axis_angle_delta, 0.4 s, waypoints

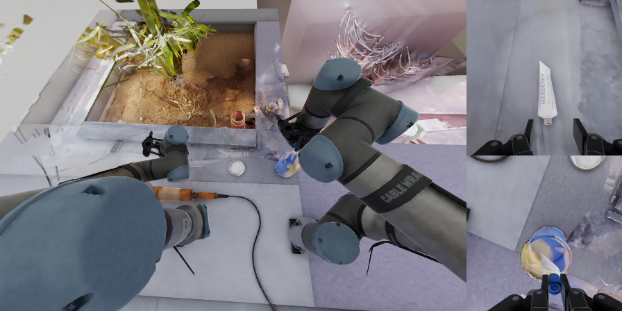R 322 -217 238, -5 -8 -100, 92 39 -8, 17. L 310 397 63, -2 57 -82, 100 4 0, 48. Camera 53 6 764, 39 4 -92, 5 -100 -2

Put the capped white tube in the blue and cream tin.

right position: 0.0 0.3 -4.5; rotation: -0.26 0.88 -0.40 0.1; gripper: 0.0
left position: -0.6 2.4 -2.4; rotation: 0.11 0.02 0.99 1.6; gripper: 4.7
